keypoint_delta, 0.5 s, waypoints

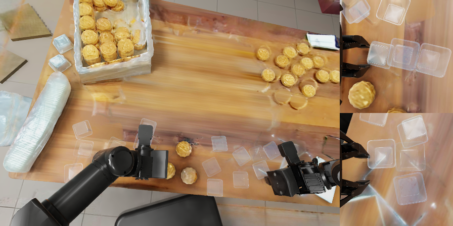R 561 871 22, -1 100 1, 97 0 25, 51. L 22 874 60, 1 100 2, 100 -1 -5, 41. Camera 893, 14 94 31, 99 -15 0

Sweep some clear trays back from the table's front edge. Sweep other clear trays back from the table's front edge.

R480503616493501510506501488 L500498609491498540500496532
